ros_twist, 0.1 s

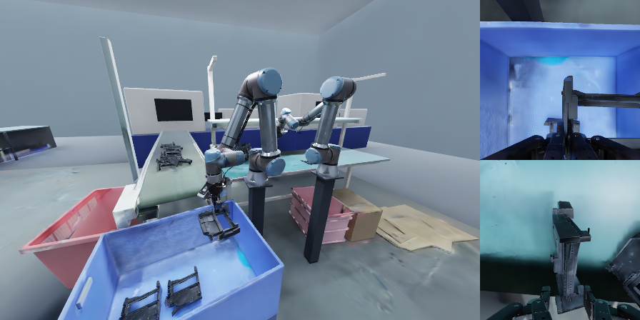R 458 -45 207, 50 7 -87, -16 99 -1, 45. L -206 575 -21, 0 -1 -100, -98 -21 0, 4. Camera -900 611 473, 93 -22 -30, -23 -97 0

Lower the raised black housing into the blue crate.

right_twist: {linear: {x: 0.000, y: 0.000, z: 0.000}, angular: {x: 0.00, y: 0.00, z: 0.00}}
right_gripper: {position: 0.044}
left_twist: {linear: {x: 0.002, y: 0.003, z: -0.288}, angular: {x: 0.00, y: 0.00, z: 0.00}}
left_gripper: {position: 0.000}
